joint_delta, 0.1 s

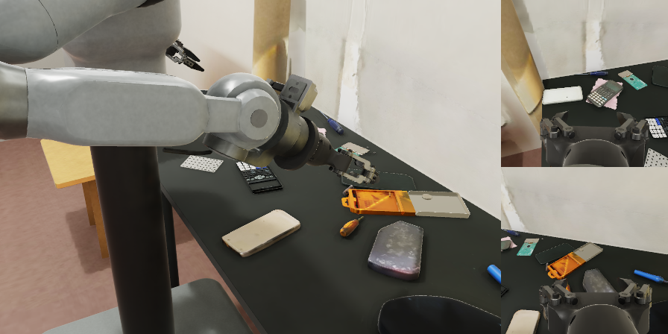R joints 45 -61 -106 138 40 -21 -16, 303 -342 218, 79 19 -58, 26 -97 3, 89. L joints 117 -69 -72 -136 -24 33 32, 293 334 213, 78 -22 -59, -26 -96 1, 89. Camera -190 -913 637, 40 78 -49, 89 -46 0

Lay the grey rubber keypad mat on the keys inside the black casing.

L504508505521500469523500
